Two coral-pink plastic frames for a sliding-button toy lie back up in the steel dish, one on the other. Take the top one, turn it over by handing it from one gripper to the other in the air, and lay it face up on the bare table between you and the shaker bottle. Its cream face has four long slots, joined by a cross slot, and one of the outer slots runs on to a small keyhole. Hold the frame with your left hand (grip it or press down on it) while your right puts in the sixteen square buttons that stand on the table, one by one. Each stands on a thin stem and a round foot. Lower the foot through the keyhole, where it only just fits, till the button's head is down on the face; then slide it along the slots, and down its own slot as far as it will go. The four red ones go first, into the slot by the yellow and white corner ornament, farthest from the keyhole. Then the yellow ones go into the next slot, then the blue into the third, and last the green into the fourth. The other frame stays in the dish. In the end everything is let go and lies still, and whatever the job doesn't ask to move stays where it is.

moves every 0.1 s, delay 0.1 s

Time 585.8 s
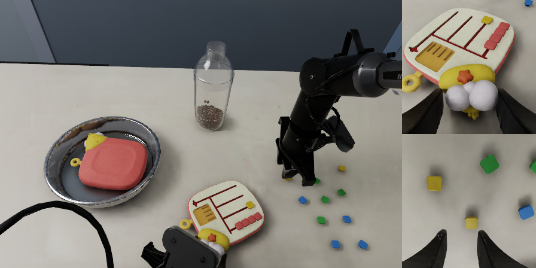C547 R553623338498600501507501400028 L511624295544554571585500447052

R507504498
R507504498
R506504498
R504502499
hold
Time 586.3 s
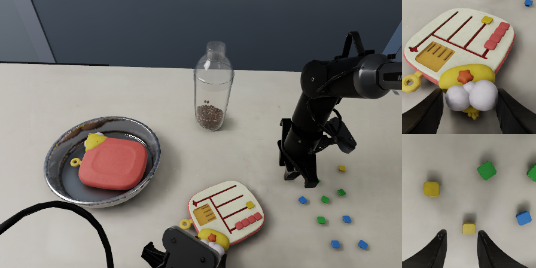C547 R554624337500600500508500400028 L511624295544554571585500447052

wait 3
R501496497500499500500
R502491493499497500500
R502495494
R501497497
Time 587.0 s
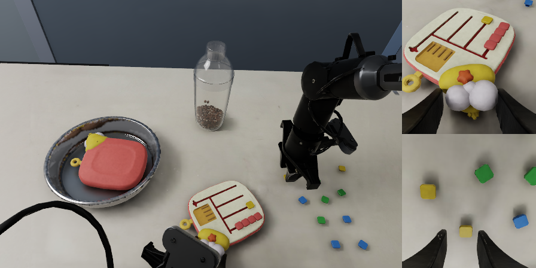C547 R555624336500600500510500400028 L511624295544554571585500447052

R501500498
hold
hold
R500498500
